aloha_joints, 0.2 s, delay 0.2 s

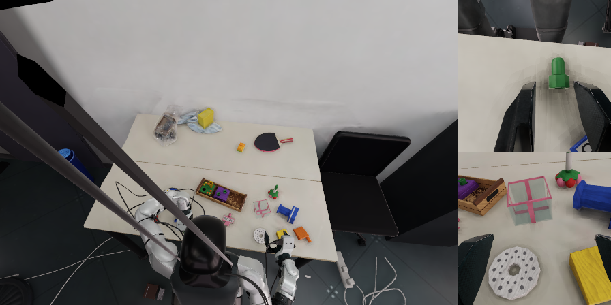R joints 38 -22 -38 -35 45 21 34, 182 -262 86, 93 21 -31, 16 -97 -17, 83. L joints -83 55 -96 18 -9 -58 -72, 181 139 20, -48 -6 -88, -9 100 -1, 32. Camera -119 -57 1012, 62 3 -79, 8 -100 3
[-1.452, 0.968, -1.682, 0.314, -0.165, -1.010, -1.252, 0.39, 0.666, -0.376, -0.668, -0.614, 0.792, 0.374, 0.587, 1.00]

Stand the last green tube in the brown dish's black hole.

[-1.438, 0.966, -1.678, 0.318, -0.131, -1.003, -1.233, 0.31, 0.666, -0.376, -0.668, -0.614, 0.792, 0.374, 0.587, 1.00]
